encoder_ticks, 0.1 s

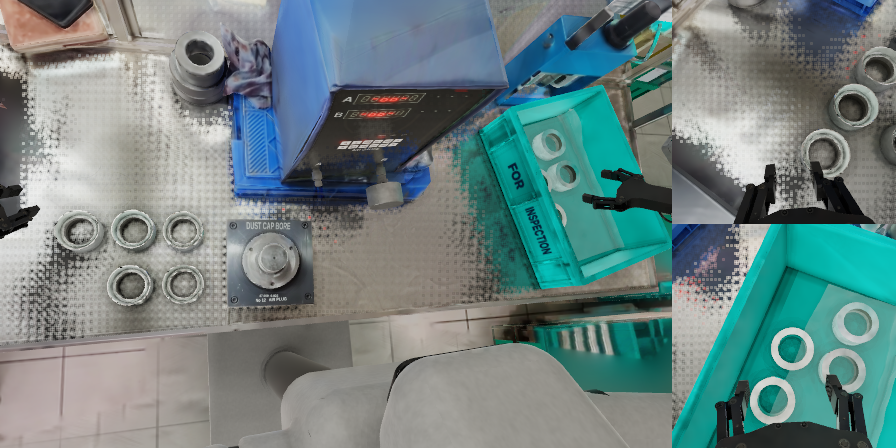R joints 43 101 -55 -72 53 14 69, 374 -556 169, 47 39 -79, 63 -77 0, 72. L joints -58 98 68 -82 -49 11 -69, 374 482 129, 39 -50 -77, -79 -62 0, 34. Camera 172 203 866, 19 -27 -94, -9 -96 25
2539,3202,1417,1229,2650,2203,2828,72,1394,3167,2817,1113,1486,2175,1262,34

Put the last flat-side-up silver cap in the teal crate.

done
